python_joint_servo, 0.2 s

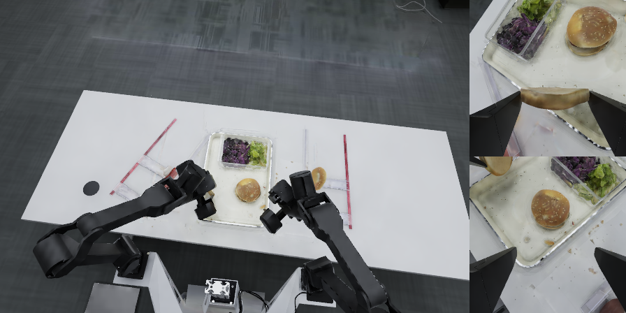R joints 24 55 39 -42 -12 -21, 210 -157 139, 38 40 -83, 74 -67 2, 85. L joints -44 75 38 -15 -6 22, 255 77 107, 53 -35 -78, -80 -51 -31, 72. Camera -91 -36 999, 46 3 -89, 9 -100 2
right.servo_j([0.416, 0.968, 0.676, -0.728, -0.206, -0.362])
right.gripper.move(0.085)
left.servo_j([-0.763, 1.301, 0.664, -0.260, -0.112, 0.384])
left.gripper.move(0.072)

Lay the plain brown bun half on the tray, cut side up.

right.gripper.move(0.086)
left.servo_j([-0.777, 1.298, 0.567, -0.041, -0.050, 0.218])
left.gripper.move(0.070)
